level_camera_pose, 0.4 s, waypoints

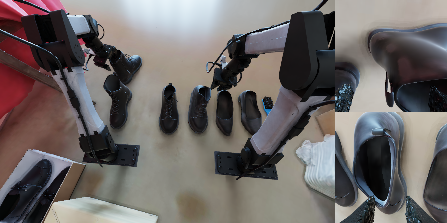R 202 555 401, -27 96 4, 95 28 -14, 33. L -330 556 580, 7 98 20, 34 -21 92, 75. Camera 719, -4 89 45, 100 4 0
R550639350473596504595528486033 L417639395507598520534479592075

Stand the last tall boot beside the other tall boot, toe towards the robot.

R550639350472596504595528486034 L418646396508598521534478591075
